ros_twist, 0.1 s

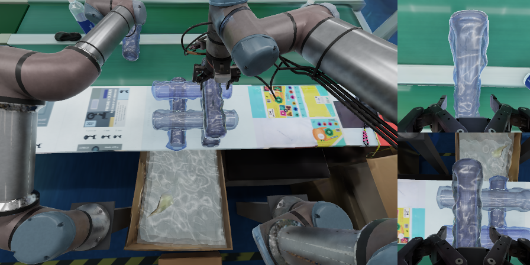R 449 -88 227, 0 0 -100, 0 100 0, 87. L 961 318 97, 40 0 -92, -2 100 -1, 88. Camera 76 -8 743, 36 -4 -93, -3 -100 3

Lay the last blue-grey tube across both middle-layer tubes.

right_twist: {linear: {x: 0.000, y: 0.000, z: 0.000}, angular: {x: 0.00, y: 0.00, z: 0.00}}
right_gripper: {position: 0.088}
left_twist: {linear: {x: -0.004, y: -0.001, z: 0.001}, angular: {x: 0.00, y: 0.00, z: 0.00}}
left_gripper: {position: 0.087}
